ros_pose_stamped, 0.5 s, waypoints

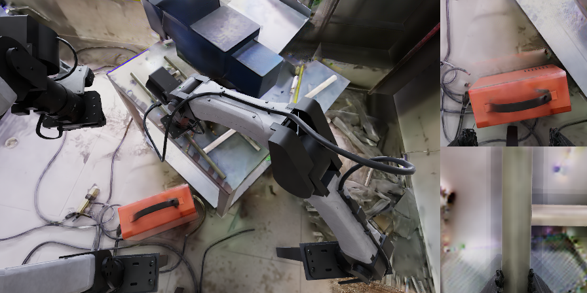R 389 132 15, 27 21 -94, 60 -80 -1, 14. L 327 310 160, 28 3 -96, 9 -100 0, 39. Camera 48 44 591, 42 -5 -91, -6 -100 3
right_pose: {position: {x: 0.3885, y: 0.1318, z: 0.0146}, orientation: {x: -0.934, y: -0.313, z: -0.162, w: 0.058}}
right_gripper: {position: 0.0136}
left_pose: {position: {x: 0.3275, y: 0.3095, z: 0.1597}, orientation: {x: -0.989, y: -0.044, z: -0.141, w: 0.007}}
left_gripper: {position: 0.0390}

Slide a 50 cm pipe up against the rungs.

right_pose: {position: {x: 0.3874, y: 0.1319, z: 0.0155}, orientation: {x: -0.934, y: -0.313, z: -0.163, w: 0.055}}
right_gripper: {position: 0.0300}
left_pose: {position: {x: 0.3279, y: 0.3094, z: 0.1598}, orientation: {x: -0.989, y: -0.045, z: -0.142, w: 0.004}}
left_gripper: {position: 0.0395}
